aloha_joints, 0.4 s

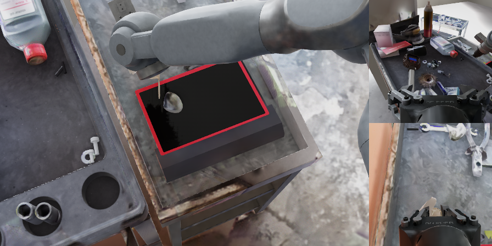R joints -164 -90 82 65 142 -16 45, 600 20 -146, 42 -3 -91, 23 -96 14, 25. L joints 143 -53 -112 -121 -53 35 52, 291 455 174, 73 -33 -59, -38 -92 5, 102. Camera 79 25 865, 31 -6 -95, -18 -98 0
[2.501, -0.932, -1.957, -2.119, -0.929, 0.604, 0.915, 1.00, -2.870, -1.569, 1.434, 1.133, 2.483, -0.278, 0.784, 0.24]

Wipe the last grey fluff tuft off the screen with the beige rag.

[2.501, -0.932, -1.957, -2.119, -0.929, 0.604, 0.915, 1.00, -2.830, -1.554, 1.449, 1.170, 2.499, -0.278, 0.811, 0.19]
